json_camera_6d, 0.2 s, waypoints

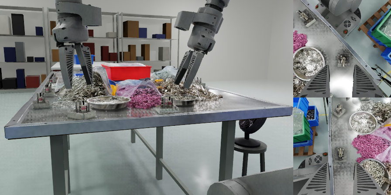R 114 -50 808, -38 92 8, -21 -17 96, 77. L -195 -45 733, 9 98 16, -45 18 -88, 77. Camera 187, 0 -98 -17
{"right": {"position": [0.114, -0.050, 0.808], "rotation": [-0.902, -0.344, -0.261, -0.213, -0.173, 0.962], "gripper": 0.077}, "left": {"position": [-0.195, -0.045, 0.733], "rotation": [0.890, -0.007, -0.456, -0.448, 0.178, -0.876], "gripper": 0.077}}

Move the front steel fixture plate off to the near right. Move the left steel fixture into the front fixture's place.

{"right": {"position": [0.106, -0.052, 0.810], "rotation": [-0.901, -0.336, -0.274, -0.228, -0.172, 0.958], "gripper": 0.078}, "left": {"position": [-0.198, -0.047, 0.737], "rotation": [0.876, 0.012, -0.482, -0.478, 0.163, -0.863], "gripper": 0.078}}
